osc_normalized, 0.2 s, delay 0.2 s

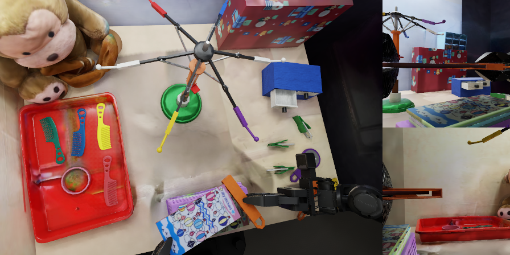R 202 -89 163, 15 99 1, 0 1 -100, 14. L 143 130 166, 76 -66 -1, 0 1 -100, 6. Camera 325 142 731, 16 -19 -97, -15 -97 17

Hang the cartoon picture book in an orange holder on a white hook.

[-0.033, -0.002, 0.003, 0.006, -0.004, -0.024, 1.00, 0.000, 0.000, 0.000, 0.000, 0.000, 0.000, 1.00]
